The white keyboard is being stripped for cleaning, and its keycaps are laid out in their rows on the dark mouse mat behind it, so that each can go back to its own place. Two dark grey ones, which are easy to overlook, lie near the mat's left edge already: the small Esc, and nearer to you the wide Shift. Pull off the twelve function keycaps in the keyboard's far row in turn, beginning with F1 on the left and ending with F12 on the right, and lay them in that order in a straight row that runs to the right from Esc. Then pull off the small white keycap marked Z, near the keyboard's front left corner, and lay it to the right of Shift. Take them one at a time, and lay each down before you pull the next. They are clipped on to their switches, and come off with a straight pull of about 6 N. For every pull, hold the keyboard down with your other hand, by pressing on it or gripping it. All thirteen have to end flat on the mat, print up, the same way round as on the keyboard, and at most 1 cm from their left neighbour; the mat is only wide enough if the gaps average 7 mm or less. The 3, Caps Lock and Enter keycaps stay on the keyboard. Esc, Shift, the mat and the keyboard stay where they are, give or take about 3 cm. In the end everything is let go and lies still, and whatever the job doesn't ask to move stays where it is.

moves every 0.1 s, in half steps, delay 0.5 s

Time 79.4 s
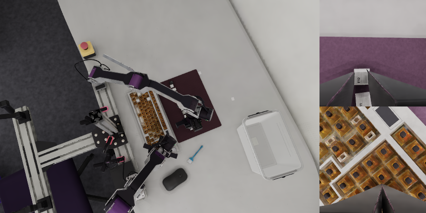C575 R502795269509596526595500468000 L542797295511593466407498463014

R499504498
R499504498
R499504498
R499504498 L500500500500500500514
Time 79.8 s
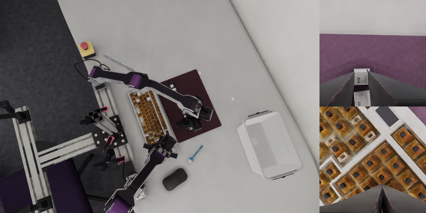C575 R502795269509596526595500468000 L542797295511594466407497463014

R499504498 L500500500500500500511
L500496500500500500508
R499502498 L500494500
L502484499
L503472500
L498462501
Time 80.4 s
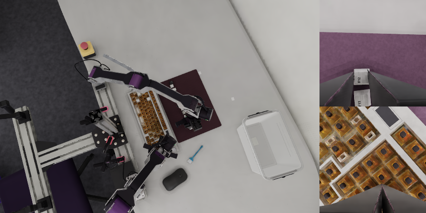C575 R502795269509596526595500468000 L542798295510594466407497463020

L500452503
L479454512
R499504498 L457464522
R499504498 L421470540502502499500
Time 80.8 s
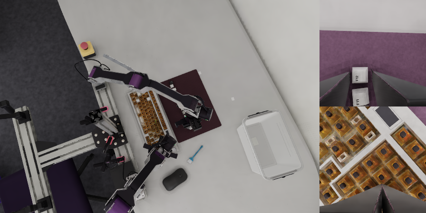C575 R502795269509596526595500468000 L541797296509594467407496463024

R499504498 L399466551502502496500
R499504498 L377466561503500493500
R499506498 L366470566503500493500
R499506498 L358478569503500493500
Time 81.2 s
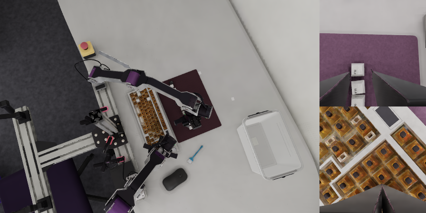C575 R502795269509596526595500468000 L539790297511594466407497463024

R499506498 L356484573503500493500
R499506498 L364494570503500493500
R499504498 L372502567503500493500
R499504498 L383512562503500493500
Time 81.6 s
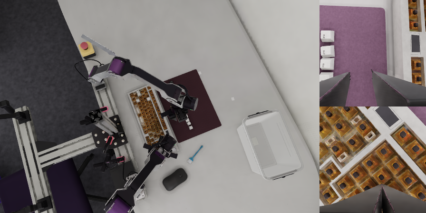C575 R502795269509596526595500468000 L521786306513593467407500464024

R499504498 L389518558503500493500
R499504498 L408522550
R499504498 L422524542
L452526529500500497500
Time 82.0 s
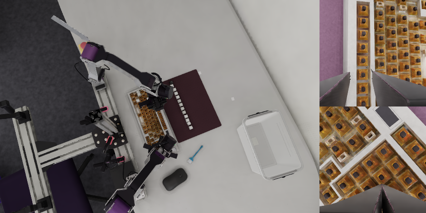C575 R502795269509596526595500468000 L496784318516593468407504464024

L469526519
R499502498 L487522509
L493520505
L498518501
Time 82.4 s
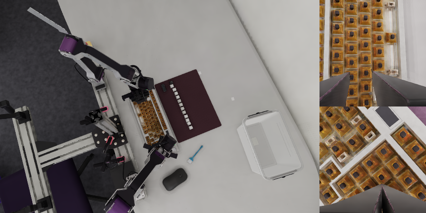C575 R502795269509596526595500468000 L476788328519593470407507465024

L497516502
L496510501
R499504498 L496506501
R499504498 L496504501
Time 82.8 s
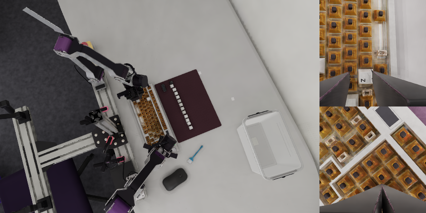C575 R502795269509596526595500468000 L472792332520593470407509464024

R499504498 L496504501
R499504498 L496504501
R499504498 L498504501
R499506498
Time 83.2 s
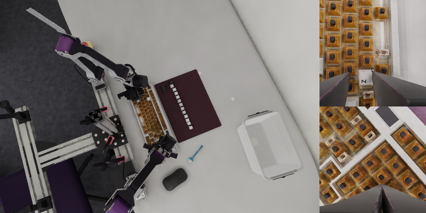C575 R502795269509596526595500468000 L472794332521593470407509465024

R499506498
R499506498
R499506498
R499504498 L499500498500500497477
R499504498 L496498498500500497477
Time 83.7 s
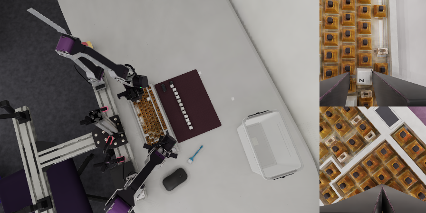C575 R502795269509596526595500468000 L471794332520593470407508465024

R499504498 L503496500500500497486
R499504498 L503496500502500499486
R499504498 L503492500500500500486
L503486500
R499502498 L503474500
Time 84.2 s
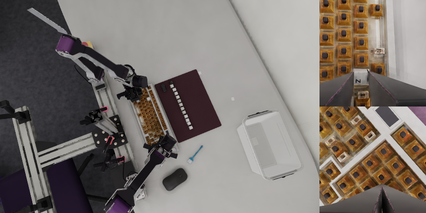C575 R502795269509596526595500468000 L470795332519593469407508465015

L503462500
L531458505500498500490
L565454509498498497490
L597464517496498501490
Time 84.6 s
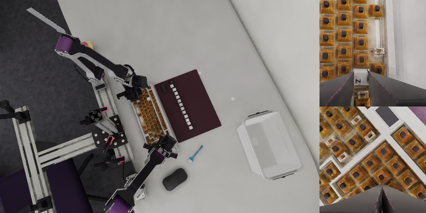C575 R502795269509596526595500468000 L470795332520593469407509465015

L612476524496496505490
L623492529496494508490
R499504498 L621504530496496508490
R499504498 L614518530497496507490
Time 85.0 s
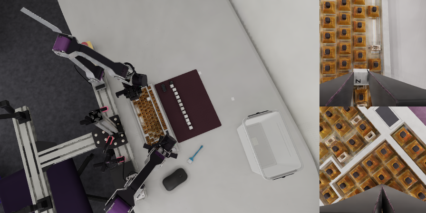C575 R502795269509596526595500468000 L471790333517594470406506466015

R499504498 L607526528497496507490
R499504498 L583536521496498505490
R499504498 L565540516
R499506498 L537536508
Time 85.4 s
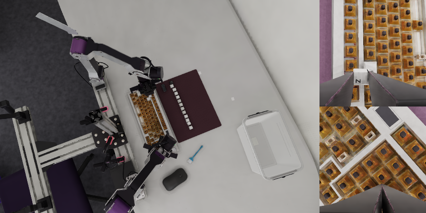C575 R502795269509596526595500468000 L489787337514594468406502465015

R499506498 L524526503
R499506498 L514514500
R499506498 L513508501
R499504498 L510502500
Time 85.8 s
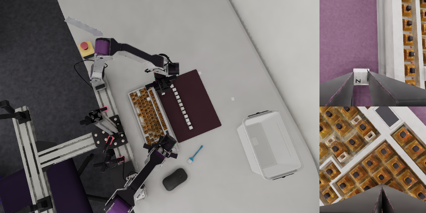C575 R502795269509596526595500468000 L505793342510594466407497464015

R499504498 L508498501
R499504498 L508498501
R499504498 L508498501
R499504498 L508498501
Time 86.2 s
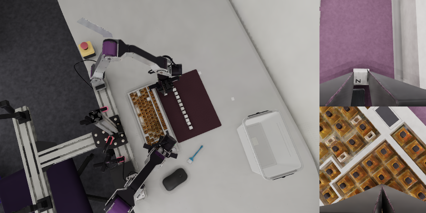C575 R502795269509596526595500468000 L508798342509594466407496464015

L510498500
R499502498 L507498500
L507498500
L507498500
L507498500
R499498498 L507498500500500500522
R499492498 L507498500500500500522
R500482500 L504488499500500500517
R499474498 L497476500
R500462500 L498458501
R503450505 L501446504499500498500
R508442509 L503422518490500492500
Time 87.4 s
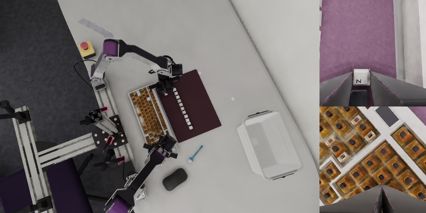C575 R502795269509596525595500468000 L509799342510593466407496464026

R507440510505502497500 L503404532483498490500
R507444510505502497500 L505388553476496487500
R506448508 L506384561471496486500
R506458508 L506394569468494486500
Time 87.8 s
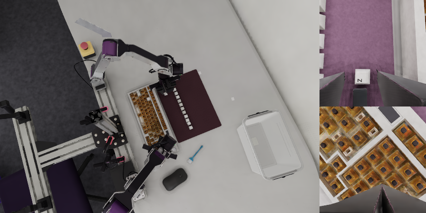C575 R501791268507597523595501468000 L509795343509593466407496464035

R505464507 L506406569470494485500
R505474507 L503434557478496489500
R502480506 L503454542484496494500
R502486506 L499478520490496500500
